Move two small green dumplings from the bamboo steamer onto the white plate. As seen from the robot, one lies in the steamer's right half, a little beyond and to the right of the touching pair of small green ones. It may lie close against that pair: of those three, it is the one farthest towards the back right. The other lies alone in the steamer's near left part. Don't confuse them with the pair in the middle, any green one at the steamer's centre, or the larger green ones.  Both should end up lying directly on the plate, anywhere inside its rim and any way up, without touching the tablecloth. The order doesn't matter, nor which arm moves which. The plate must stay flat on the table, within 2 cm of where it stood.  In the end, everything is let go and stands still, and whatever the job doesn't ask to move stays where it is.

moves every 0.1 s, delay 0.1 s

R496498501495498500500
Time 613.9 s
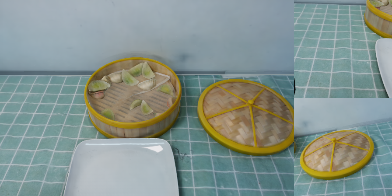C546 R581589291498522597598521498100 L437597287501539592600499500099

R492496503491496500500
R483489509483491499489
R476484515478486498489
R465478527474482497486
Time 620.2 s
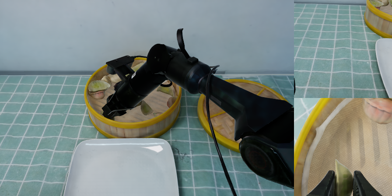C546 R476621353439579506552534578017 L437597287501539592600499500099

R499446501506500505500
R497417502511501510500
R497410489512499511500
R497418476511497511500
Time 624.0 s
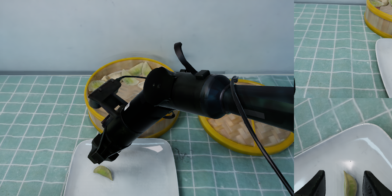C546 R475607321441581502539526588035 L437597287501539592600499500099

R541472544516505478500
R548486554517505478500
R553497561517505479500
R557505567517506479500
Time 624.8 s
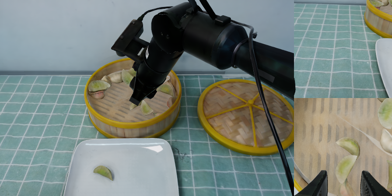C546 R502600357479590538547475585030 L437597287501539592600499500099

R539504543511503486500
R531503532508502489500
R520502519504501493500
R513502510502501495500
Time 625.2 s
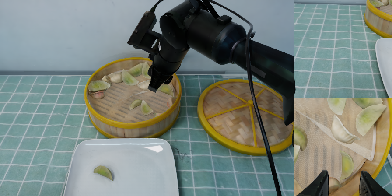C546 R510601368489587548546462580029 L437597287501539592600499500099

R510502505501501496500
R509502504500500497500
R509502503500500497500
R508502503
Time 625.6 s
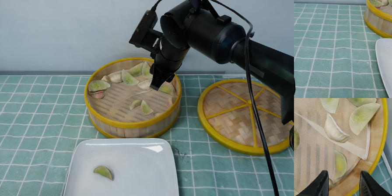C546 R511601369489587548545461580029 L437597287501539592600499500099

R507502502
R506502502
R504501501
hold
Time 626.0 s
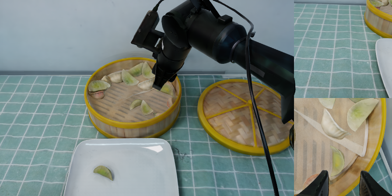C546 R512601369491587548545460580029 L437597287501539592600499500099

hold
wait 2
R501510504499499500500
R501520509498498500500
R502531514496497500500
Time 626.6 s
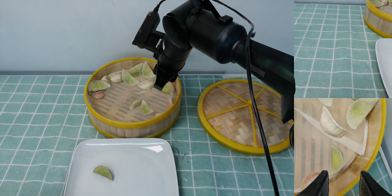C546 R513603370492588547544460581029 L437597287501539592600499500099

R500537517495496501500
R498533513495497501500
R497528507496498501500
R496522502496499500500
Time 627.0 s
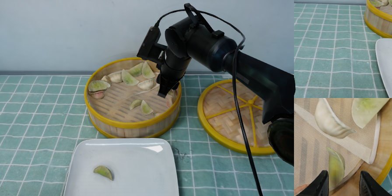C546 R515615374492590542541464584029 L437597287501539592600499500099

R496517500497499501500
R497509500
R497503500
R497501501500501502495
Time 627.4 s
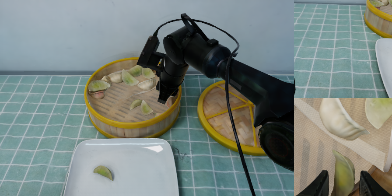C546 R515620374493592540539466586029 L437597287501539592600499500099

R497500501500501501495
R497500501500501502494
R497499500500500502494
R497499500500500502494
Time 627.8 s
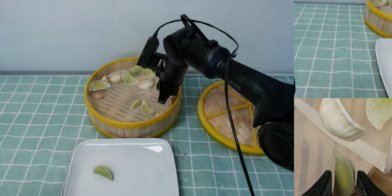C546 R515621374493592539539466586021 L437597287501539592600499500099

R498499500500500501494
R498499500500500501494
R498499500500500500494
R498499499500500500495
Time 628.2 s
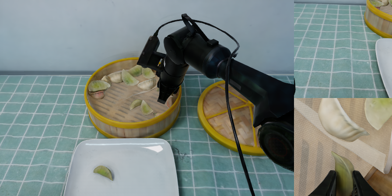C546 R515621375492592539540467585014 L437597287501539592600499500099

R498500499500500500495
R499501498500500500495
R499501499500500500495
R500501499500500500495
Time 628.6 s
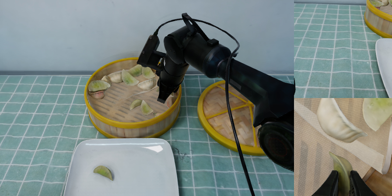C546 R514620375492591540540466585011 L437597287501539592600499500099

R500501499499500500507
hold
hold
hold
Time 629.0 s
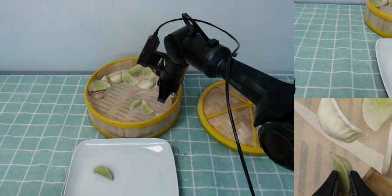C546 R514620375492591540540467585011 L437597287501539592600499500099

hold
R498491500500500500500
R497482501501500501500
R494453501507500504500
R491428502513499507500
R487416493516498509500
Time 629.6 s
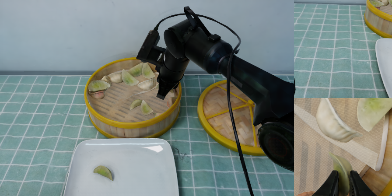C546 R514614375491591541541466585011 L437597287501539592600499500099

R484413485518497510500
R481446465511493505500
R479477449505489501500
R479503438500487497500
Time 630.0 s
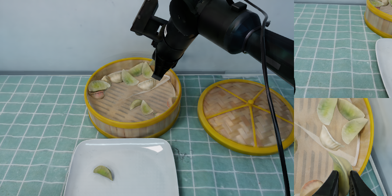C546 R508592365481584550539460583010 L437597287501539592600499500099

R479514434498486496500
R480514434498486496500
R480511434498486496500
R481516436497486496500
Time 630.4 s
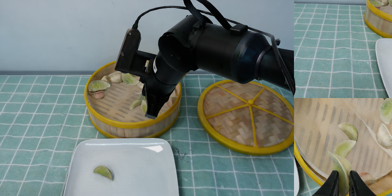C546 R502600341479589541523464590010 L437597287501539592600499500099

R481523437497487495500
R485535452498490496500
R489544466500493498500
R494543485502496500500
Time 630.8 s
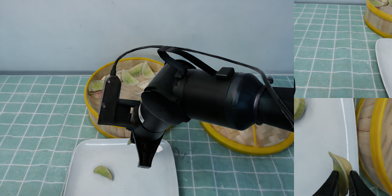C546 R497609323479592533510468594010 L437597287501539592600499500099

R496542497502498501500
R498533502
R498524503
R499512503502499501500
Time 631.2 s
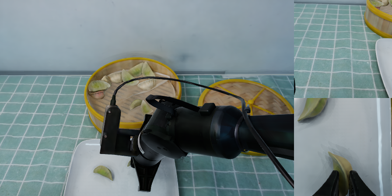C546 R497622320479592533509469595010 L437597287501539592600499500099

R499505503503499501506
R499500503502498501526
R499498503502499500527
R499498502502498500516
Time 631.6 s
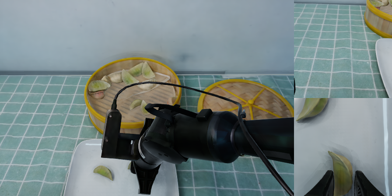C546 R496624320478592533509468594027 L437597287501539592600499500099

R499498502
R500498503
R500498503
R499498502
R499498502
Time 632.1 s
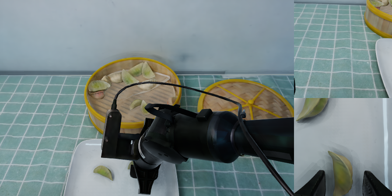C546 R496624320478592533509468594036 L437597287501539592600499500099

R499498502
hold
hold
hold
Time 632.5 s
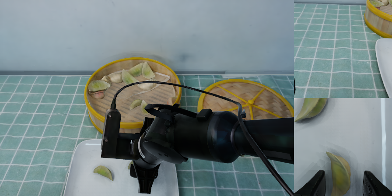C546 R496624321478591534508467594036 L437597287501539592600499500099

hold
R500486500
R499472500501500501500
R503442500502501503500
R506419499503502505500
R526421493502505505500
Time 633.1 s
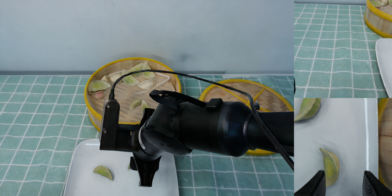C546 R496613321477590536507464593036 L437597287501539592600499500099

R546434488501508504500
R558463487498510500500
R561485487496511497500
R548504489494508495500
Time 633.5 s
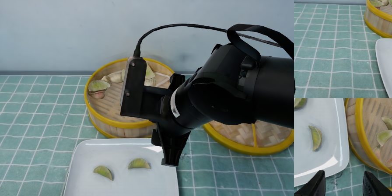C546 R511592319476588541516462591036 L437597287501539592600499500099

R536512491493506495500
R520511494494504497500
R510506495496503499500
R504502497498502500500
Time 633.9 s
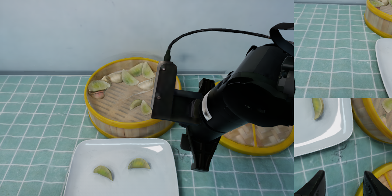C546 R519594317482590538518465592036 L437597287501539592600499500099

R503500497
R502500497
R502501497
R502501498
R502501499
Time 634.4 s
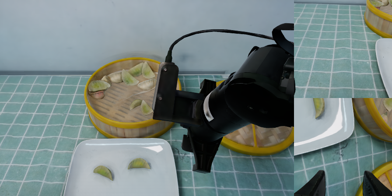C546 R520594317482591538518465592036 L437597287501539592600499500099

hold
hold
hold
hold
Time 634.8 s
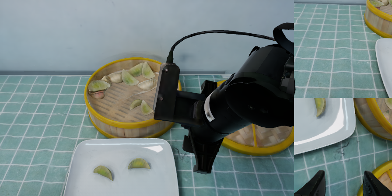C546 R520595316482591537519466592036 L437597287501539592600499500099

hold
hold
hold
hold
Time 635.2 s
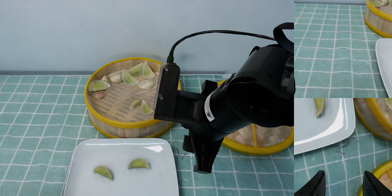C546 R520595316482591537519466592036 L437597287501539592600499500099

hold
hold
hold
hold
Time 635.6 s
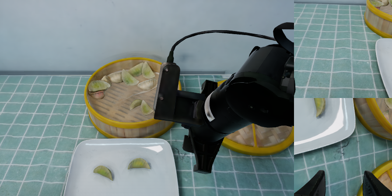C546 R520595316482591537519466592036 L437597287501539592600499500099

hold
hold
hold
hold
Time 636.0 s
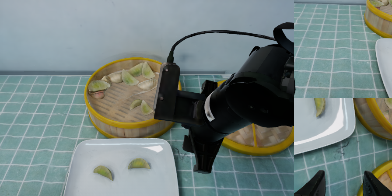C546 R520595316482591537519466592036 L437597287501539592600499500099

done
